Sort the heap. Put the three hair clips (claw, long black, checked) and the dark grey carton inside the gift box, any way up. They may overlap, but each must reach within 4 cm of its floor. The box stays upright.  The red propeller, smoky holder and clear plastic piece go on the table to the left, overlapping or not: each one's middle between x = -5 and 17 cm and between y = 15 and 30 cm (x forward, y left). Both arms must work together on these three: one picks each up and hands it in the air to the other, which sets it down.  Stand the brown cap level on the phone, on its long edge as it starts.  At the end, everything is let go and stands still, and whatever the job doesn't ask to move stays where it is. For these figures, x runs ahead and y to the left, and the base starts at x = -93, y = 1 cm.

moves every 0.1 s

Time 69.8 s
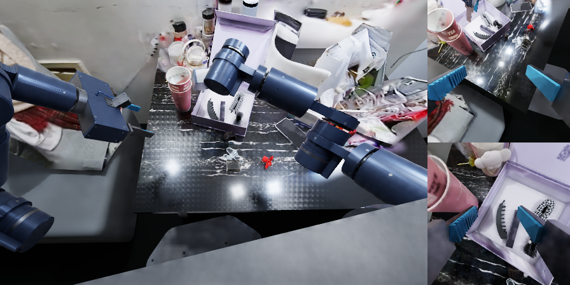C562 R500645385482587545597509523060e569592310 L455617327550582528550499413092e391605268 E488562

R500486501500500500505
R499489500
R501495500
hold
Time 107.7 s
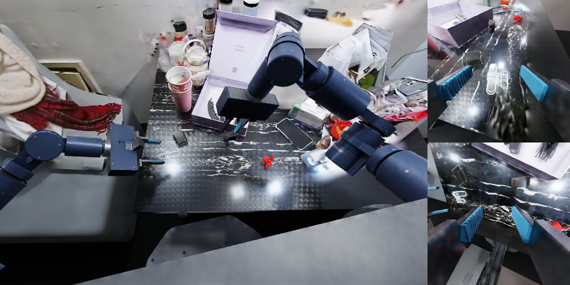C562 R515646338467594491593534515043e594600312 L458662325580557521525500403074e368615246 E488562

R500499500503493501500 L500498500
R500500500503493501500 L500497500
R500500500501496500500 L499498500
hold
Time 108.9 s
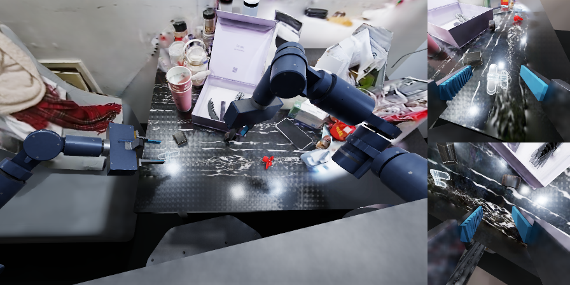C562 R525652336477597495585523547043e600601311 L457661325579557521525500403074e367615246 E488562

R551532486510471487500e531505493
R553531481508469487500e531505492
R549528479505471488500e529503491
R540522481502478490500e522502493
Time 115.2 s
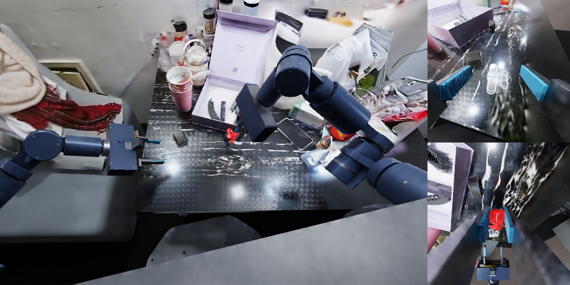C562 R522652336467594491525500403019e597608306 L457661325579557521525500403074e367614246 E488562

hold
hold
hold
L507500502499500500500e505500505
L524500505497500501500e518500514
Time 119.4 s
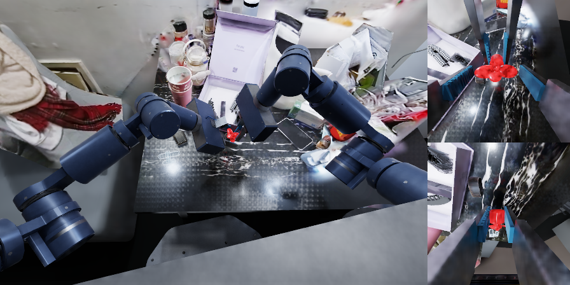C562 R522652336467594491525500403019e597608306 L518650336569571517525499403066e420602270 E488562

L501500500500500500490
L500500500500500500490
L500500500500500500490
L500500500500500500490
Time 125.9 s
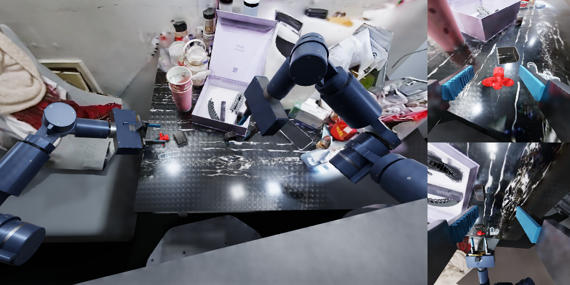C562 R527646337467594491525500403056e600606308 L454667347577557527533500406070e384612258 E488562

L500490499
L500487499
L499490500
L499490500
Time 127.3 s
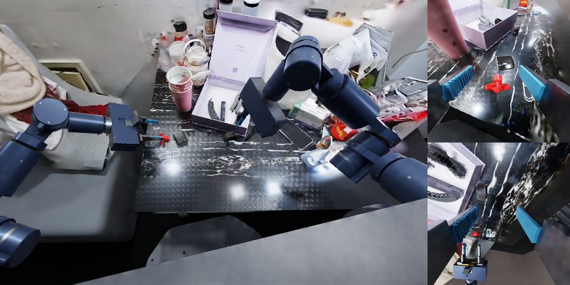C562 R526648338471596496540508408056e599605308 L454659347577557527533499406070e381612258 E488562

R494510506515476494500e497494504
R494512506516473492500e495493505
R493513506517469491500e495493505
R492513506517466491500e495493505
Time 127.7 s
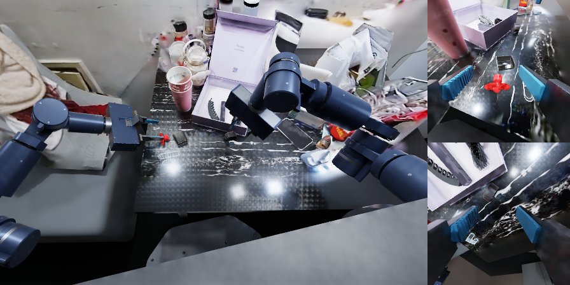C562 R523653341482598510577520440056e597602310 L454659347577557527533499406070e381612258 E488562

R492513506517466490500e495493504
R492514504516466489500e494493504
R492513503514466488500e494494504
R493512502512469488500e494494503
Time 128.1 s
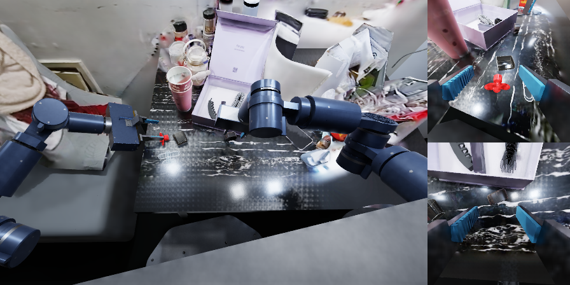C562 R521659343489596525599513492056e595599312 L454659347577557527533499406070e381612258 E488562

R495511501511473490500e496495503
R496509500509477492500e498496502
R497507500506483493500e497497501
R498504500503490496500e497498501
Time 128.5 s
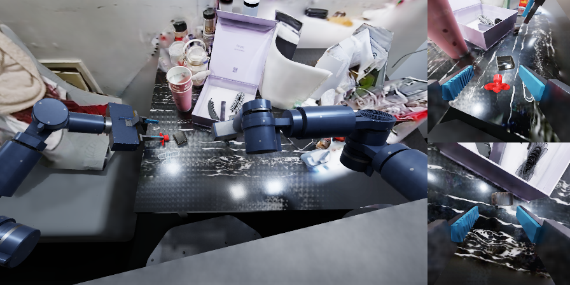C562 R519663343491594533597501524056e594598313 L454659347577557527533499406070e381612258 E488562

R500502500501497499500e500499500
hold
hold
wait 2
R502502505
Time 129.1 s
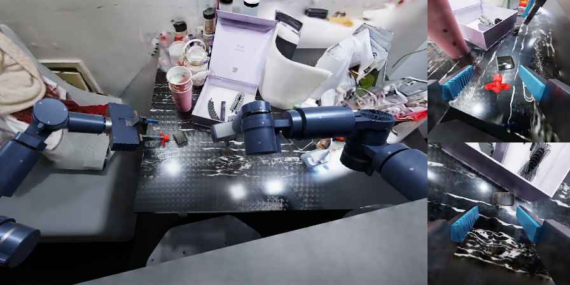C562 R518663343491594533597500526056e594598313 L454659347577557527533499406070e381612258 E488562

R505504510
R504504507
R502506505e500508494
R503509506e500511492
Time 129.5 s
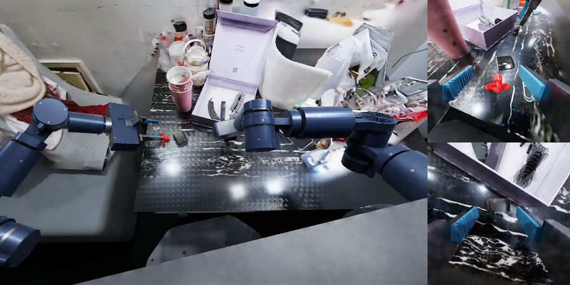C562 R520666347491594533597500526056e595599312 L454659347577557527533499406070e381612258 E488562

R502512502
R500514500
R500509500
R500508499
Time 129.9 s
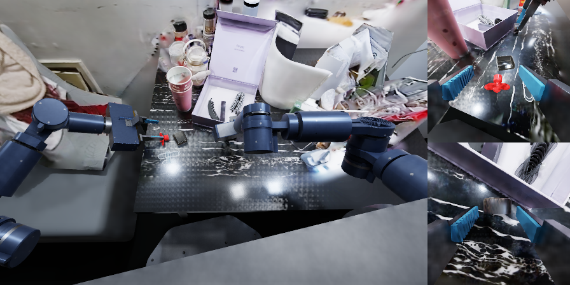C562 R520670347491594533597501525056e595601310 L454659347577557527533499406070e381612258 E488562

R500512500
R500509500
R500505500
R500505500
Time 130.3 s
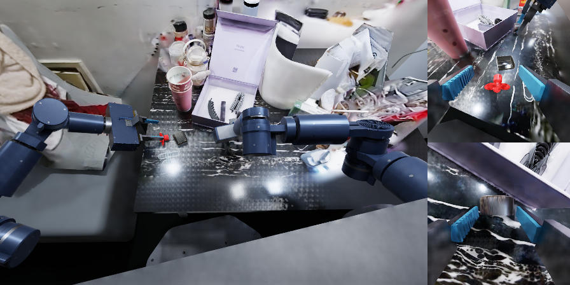C562 R520674347491594533597500525056e595602310 L454659347577557527533499406070e381612258 E488562

R500504500500501500495
R500501500500501500495
R500500499500500500490
R500500499500500500490
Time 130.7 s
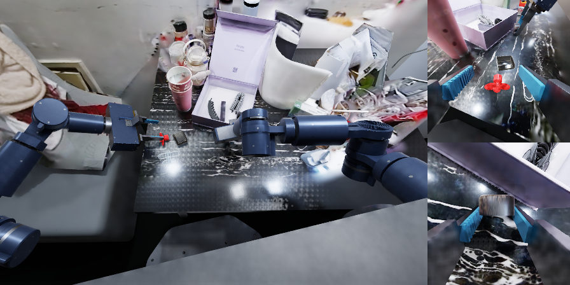C562 R520674347491594533597500525043e595603309 L454659347577557527533499406070e381612258 E488562

R500500500500500500490
R500500500500500500490
R500500500500500500490
R500500500500500500495
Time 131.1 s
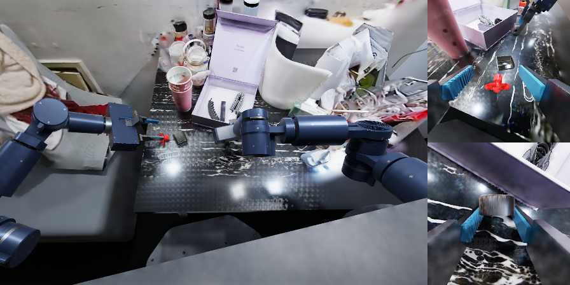C562 R520674347491594533597500525042e595603309 L454659347577557527533499406070e381612258 E488562

R500500500500500500495
R500494500500500500495
R500488500500500500505
R500488500
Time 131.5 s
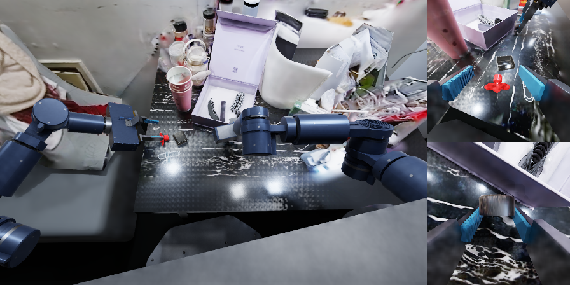C562 R521672347491594534597500525042e595602310 L454659347577557527533499406070e381612258 E488562

R500488500
R500487500e498501499
R500488500e498502498
R500488500
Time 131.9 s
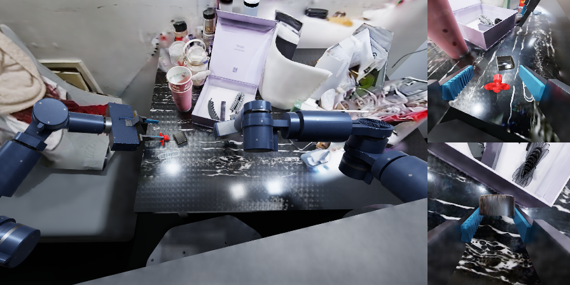C562 R521666347492594534597500524042e594602310 L454659347577557527533499406070e381612258 E488562

R500487500
R500488500
R500488500
R500487500
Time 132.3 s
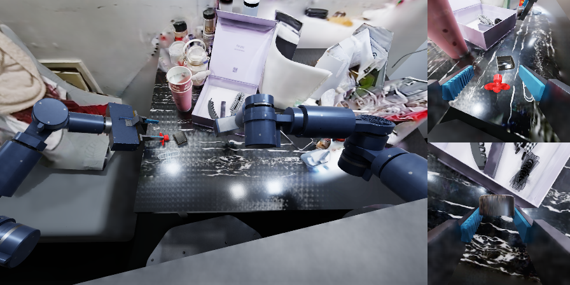C562 R521661347492594534597500525042e594600311 L454659347577557527533499406070e381612258 E488562

R500488500
R500488500e495502498
R500487500e494503497
R500489499
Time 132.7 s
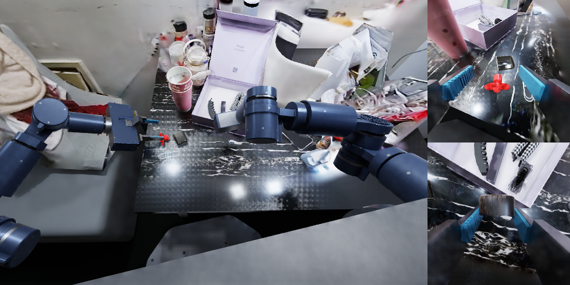C562 R521656347492594534597500524042e593600311 L454659347577557527533499406070e381612258 E488562

R500494500
hold
hold
hold
R513500504499504500500e507500500
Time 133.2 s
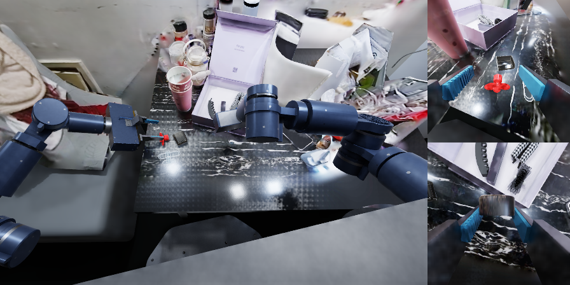C562 R522655347492594534597500524042e595600311 L454659347577557527533499406070e381612258 E488562

R548501513498517500500e528503499
R588500519497532500500e550505495
R614496518498540499500e564504489
R620491512501541498500e566500484
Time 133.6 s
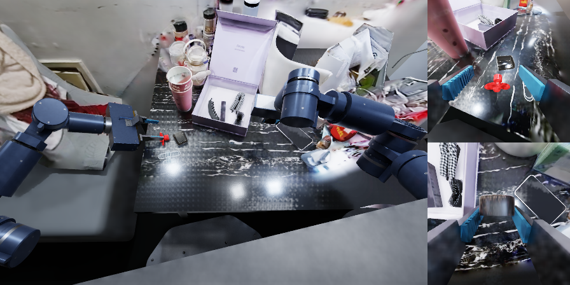C562 R560653354508595531597500474042e614601309 L454659347577557527533499406070e381612258 E488562

R603489504502535498500e557497483
R566491500502522499500e536496487
R525496499501508499500e514499494
R505499500
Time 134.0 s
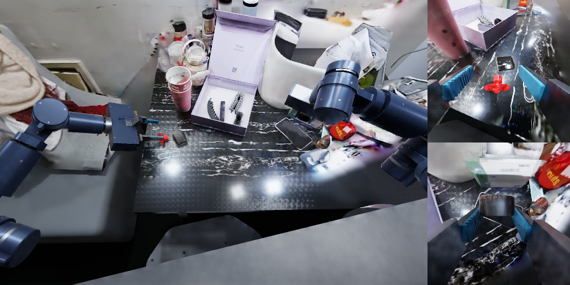C562 R584650355518594530586500449042e628600304 L454659347577557527533499406070e381612258 E488562

hold
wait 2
R499506499
R499512498
R500511498
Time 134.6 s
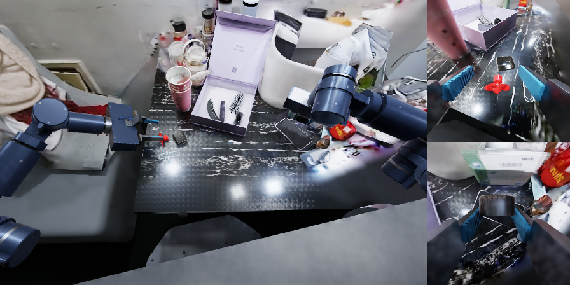C562 R583653354518594530586500449042e628601304 L454659347577557527533499406070e381612258 E488562

R500511499
R499513499
R499510499
R500510499
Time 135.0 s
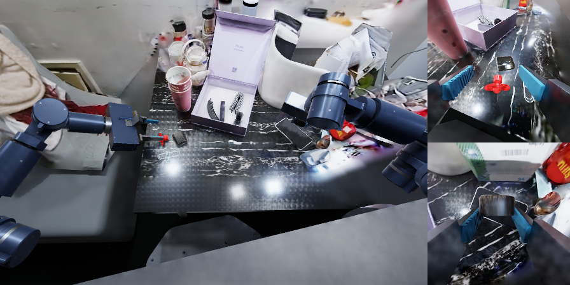C562 R582657354518594530586500449042e628603302 L454659347577557527533499406070e381612258 E488562

R500512499
R499510498
R499510498
R500513499
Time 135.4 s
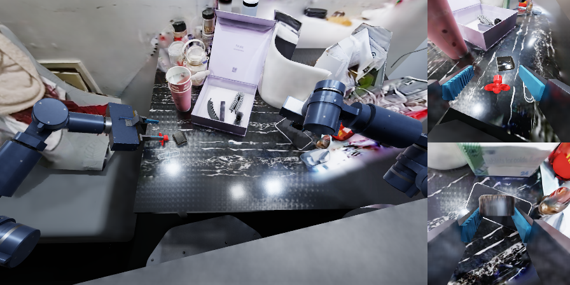C562 R582662353518594530586500449042e628604301 L454659347577557527533499406070e381612258 E488562

R500510499
R499510499
R499513499
R500510498
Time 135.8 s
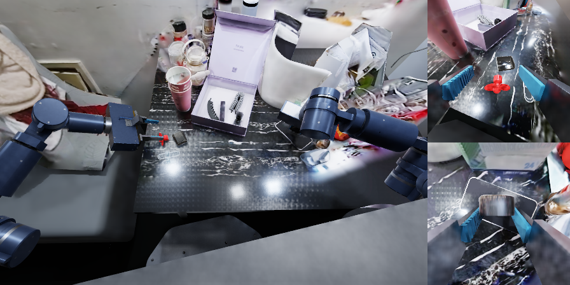C562 R582667353518594530586500449042e628605299 L454659347577557527533499406070e381612258 E488562

R500510498
R499513499
R499510499
R500506499
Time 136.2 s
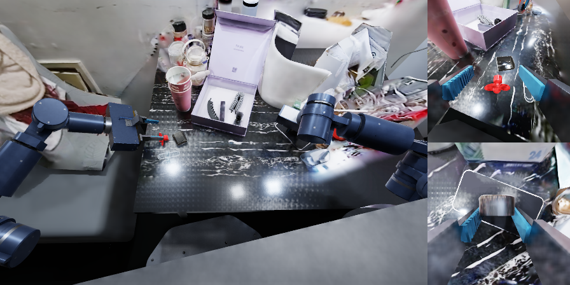C562 R582671352518594530586500449042e628607298 L454659347577557527533499406070e381612258 E488562

R500506500
R500504500500500500522
R500501500500500500522
R500500500500500500508
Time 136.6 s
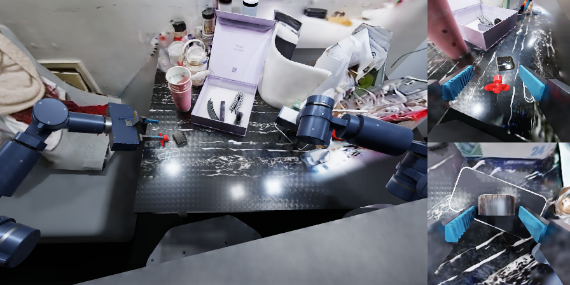C562 R582673353518594530586500449064e628607298 L454659347577557527533499406070e381612258 E488562

hold
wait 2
R500494500
R500488500
R500488500
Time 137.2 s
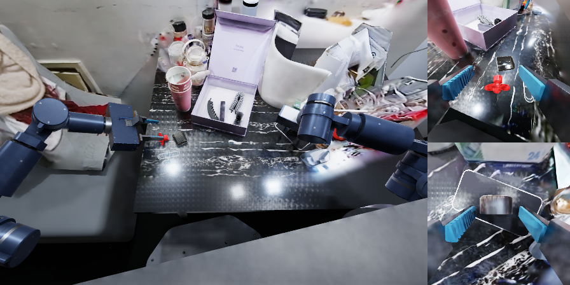C562 R582670352518594530586499449064e628606298 L454659347577557527533499406070e381612258 E488562

R500488500
R500487500
R500488500
R500488500
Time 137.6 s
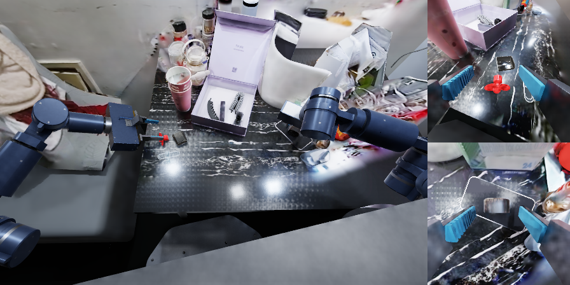C562 R582665352518594530586499449064e628605300 L454659347577557527533499406070e381612258 E488562

R500487501
R500488501
R500488500
R500487500
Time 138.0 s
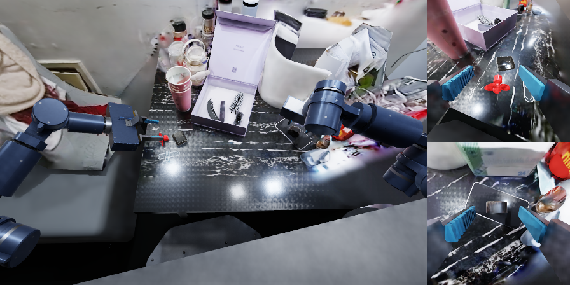C562 R582659352518594530586499449064e628604301 L454659347577557527533499406070e381612258 E488562

R500488500
R500488500
R500487500
R500488500
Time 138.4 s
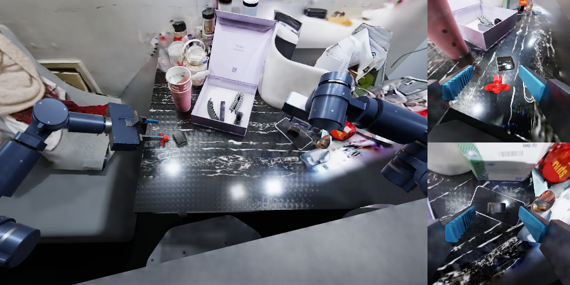C562 R582654352518594530586499449064e628602303 L454659347577557527533499406070e381612258 E488562

R500494500
hold
hold
hold
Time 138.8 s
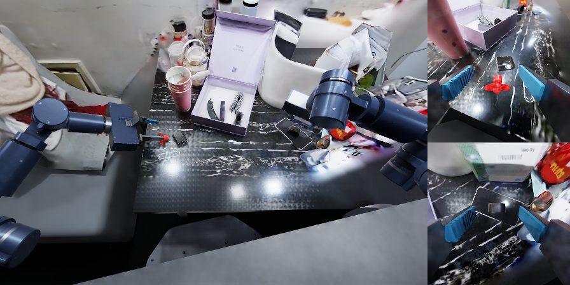C562 R582653352518594530586499449064e627602303 L454659347577557527533499406070e381612258 E488562

hold
hold
hold
hold
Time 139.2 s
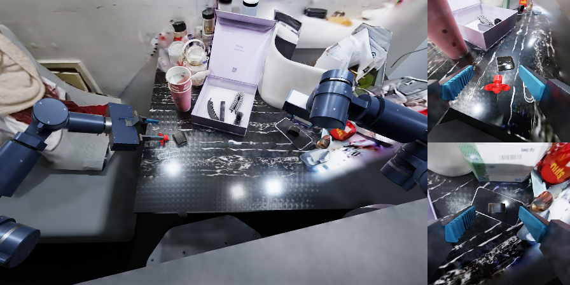C562 R582653352518594530586499449064e627602303 L454659347577557527533499406070e381612258 E488562

hold
hold
hold
hold
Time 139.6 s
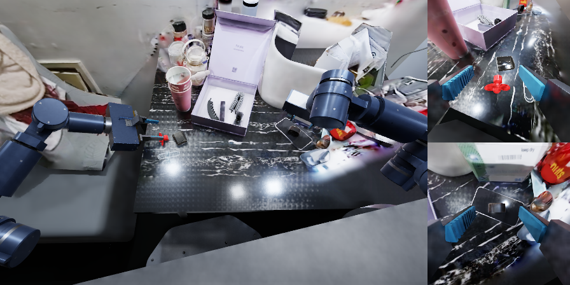C562 R582653352518594530586499449064e627602303 L454659347577557527533499406070e381612258 E488562

hold
hold
hold
hold
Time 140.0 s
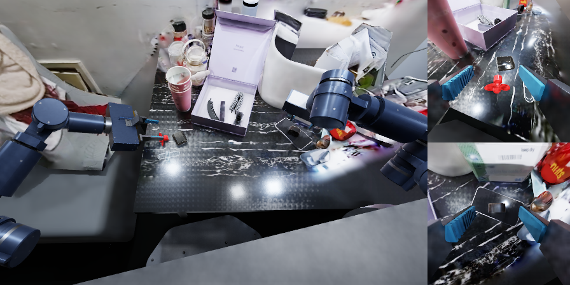C562 R582653352518594530586499449064e627602303 L454659347577557527533499406070e381612258 E488562

done
